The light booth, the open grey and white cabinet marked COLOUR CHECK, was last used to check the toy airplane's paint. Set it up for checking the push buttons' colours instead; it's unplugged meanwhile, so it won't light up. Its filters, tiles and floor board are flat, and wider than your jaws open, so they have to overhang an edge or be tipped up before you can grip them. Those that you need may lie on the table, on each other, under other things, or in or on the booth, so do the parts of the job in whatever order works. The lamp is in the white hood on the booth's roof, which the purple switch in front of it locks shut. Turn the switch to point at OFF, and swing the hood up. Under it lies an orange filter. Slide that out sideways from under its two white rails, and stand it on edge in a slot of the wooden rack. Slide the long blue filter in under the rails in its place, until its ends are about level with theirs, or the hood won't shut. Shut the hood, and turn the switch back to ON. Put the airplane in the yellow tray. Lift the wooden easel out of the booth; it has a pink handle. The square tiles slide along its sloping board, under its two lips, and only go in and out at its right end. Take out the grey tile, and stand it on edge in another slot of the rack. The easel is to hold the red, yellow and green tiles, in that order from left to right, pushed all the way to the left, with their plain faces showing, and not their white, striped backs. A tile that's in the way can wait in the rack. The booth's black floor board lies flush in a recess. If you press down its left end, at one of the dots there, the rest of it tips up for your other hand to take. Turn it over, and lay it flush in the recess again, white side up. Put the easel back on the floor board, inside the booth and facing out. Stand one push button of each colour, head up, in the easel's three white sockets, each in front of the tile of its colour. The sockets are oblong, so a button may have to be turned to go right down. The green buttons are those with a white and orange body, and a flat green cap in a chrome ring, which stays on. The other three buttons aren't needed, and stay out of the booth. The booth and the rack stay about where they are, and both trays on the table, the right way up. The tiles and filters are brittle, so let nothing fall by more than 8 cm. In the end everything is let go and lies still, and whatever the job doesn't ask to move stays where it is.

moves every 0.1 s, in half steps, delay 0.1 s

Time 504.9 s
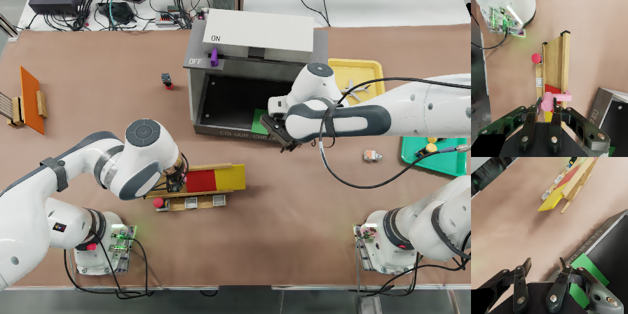C570 R534727348485598488428497569066e617596289 L452715310501600500491500600026e374605227

R490468563537480487500 L502520500
R488466565537478485500 L502520500
R488466569539476485500 L502520500
R484466571537476485500 L502520500
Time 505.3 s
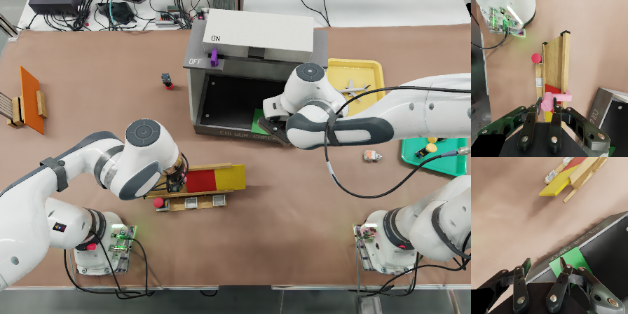C570 R535725354493600501419494559066e617596289 L452715310501600500491500600026e374605227

R480468568535478487500 L502520500
R477470572537478487500 L502520500
R477472578539476487500 L502520500
R473476578537476487500 L502520500
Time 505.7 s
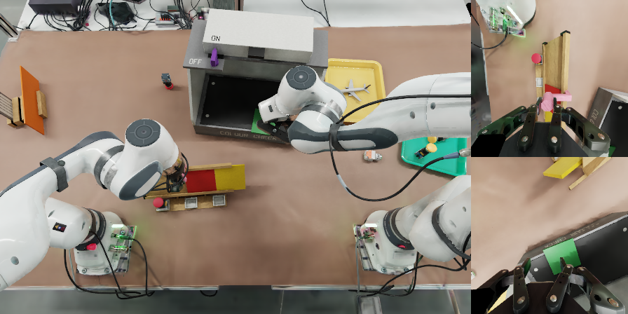C570 R536722362501599517411493545066e617596289 L452715310501600500491500600026e374605227

R469480576535476489500 L502520500
R465482579535476487500 L502520500
R460482583537476487500 L502520500
R458480587539474487500 L502520500
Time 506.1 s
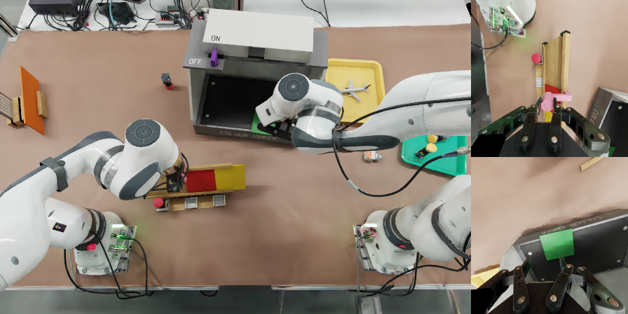C570 R536720372507593536404496529066e615597291 L452715310501600500491500600026e374605227

R456480590539472487500 L502520500
R456490592537472487500 L502520500
R458500593535474489500 L502520500
R461520581524482496500 L502520500
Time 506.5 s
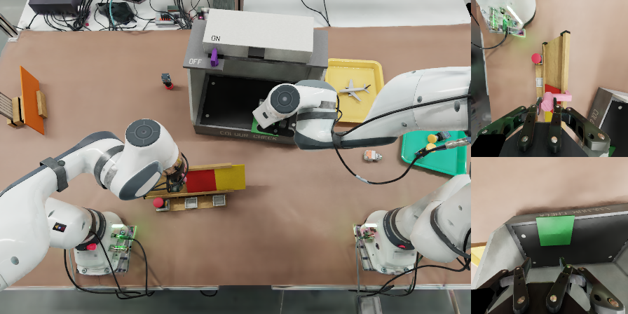C570 R535719383509585552401502514066e612599295 L452715310501600500491500600026e374605227

R462532565516490501500 L502520500
R465534553510496505500 L502520500
R466528545507498507500 L502520500
R464520539507498507500 L502520500
